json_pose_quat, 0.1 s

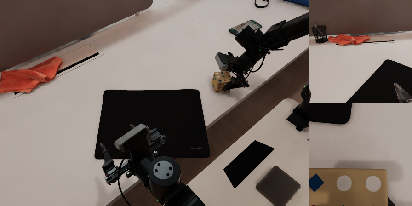R 276 -177 27, 30 48 -83, 84 -54 -1, 57. L 246 303 165, 100 1 -6, 1 -100 -1, 87. Camera -59 442 704, 49 -41 -77, -64 -77 0
{"right": {"position": [0.276, -0.177, 0.027], "rotation": [0.147, -0.840, -0.455, -0.255], "gripper": 0.057}, "left": {"position": [0.246, 0.303, 0.165], "rotation": [0.005, -0.729, 0.000, -0.684], "gripper": 0.087}}

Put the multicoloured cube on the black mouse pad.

{"right": {"position": [0.277, -0.176, 0.035], "rotation": [0.142, -0.842, -0.454, -0.254], "gripper": 0.017}}
